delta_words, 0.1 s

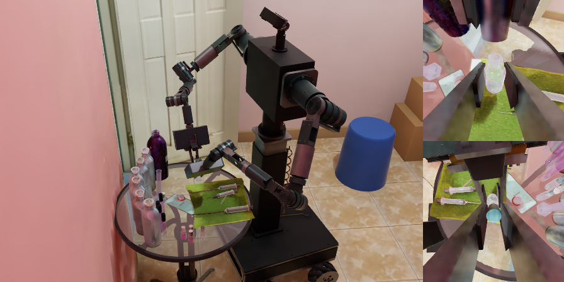R -73 1157 1525, 15 88 -45, -96 2 -29, 16. L -61 1207 1496, -27 79 54, 91 3 41, 22. Camera 1303, 0 56 83, 100 0 0

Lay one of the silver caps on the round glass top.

R left 1 down 2 away 2 tipaway 1 cw 3 tipright 1 close 7 L right 1 near 1 tipaway 1 tipleft 1 close 8
